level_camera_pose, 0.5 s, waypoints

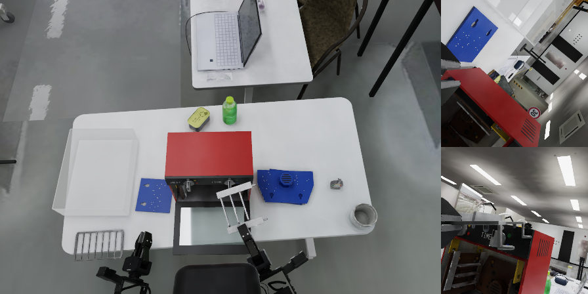R 44 1061 259, -44 -12 89, 14 97 20, 4. L -284 1225 277, 17 6 98, 75 -66 -9, 16. Camera 1329, -2 89 45, 100 2 0
R511765315456488589514597520004 L429806319517506598575434491016

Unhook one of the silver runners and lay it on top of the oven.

R509751327456487589513597521000 L440804327514509599588453492015
